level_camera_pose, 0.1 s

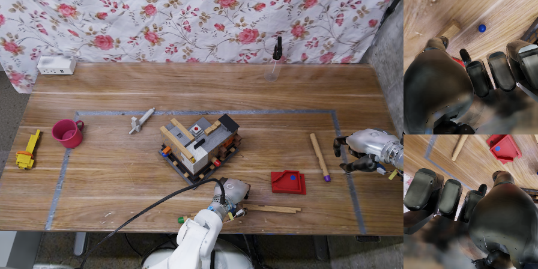R 379 769 351, -26 97 -2, 9 0 -100, 21, tips 2 -156 237, 4 -184 238, 9 -150 145, 31 -152 139, 49 -153 126. L 142 979 293, 36 93 -3, 8 1 100, 27, tips -33 153 225, -31 189 223, -17 159 128, 3 163 122, 21 171 111. Camera 1041, 0 87 49, 100 0 0
R595692338474597498509500400021t500500500i500500500m500500500r500500500l500500500 L535745323536593497508501600027t500500500i500500500m500500500r500500500l500500500

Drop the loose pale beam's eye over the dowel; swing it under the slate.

R595692338474596498509500400023t500499500i500501500 L539747324536593497508500600030
